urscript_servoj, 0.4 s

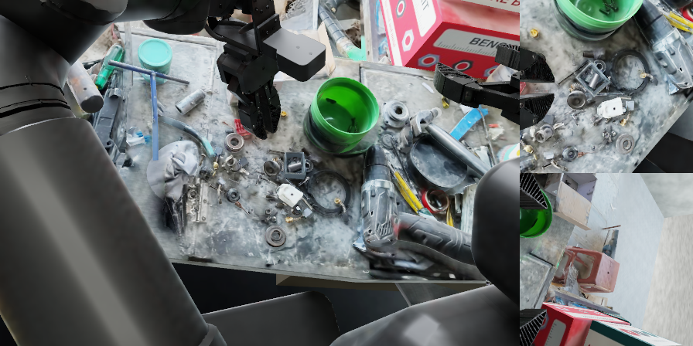R joints 10 -56 -27 -157 -123 53 -72, 371 -226 241, 81 11 -57, 15 -99 2, 105. L joints -109 20 -135 -82 40 -22 -59, 391 31 61, -38 -24 -90, -54 84 0, 12. Camera 79 236 702, 33 -25 -91, -23 -96 18
servoj([0.1702, -0.9831, -0.4730, -2.7323, -2.1530, 0.9280, -1.2512]) # right
rq_move(0) # right
servoj([-1.9002, 0.3524, -2.3593, -1.4262, 0.6961, -0.3763, -1.0334]) # left
rq_move(225) # left

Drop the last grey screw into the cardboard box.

servoj([-1.8625, 0.3355, -2.3624, -1.3982, 0.6507, -0.4215, -1.0238]) # left
rq_move(223) # left
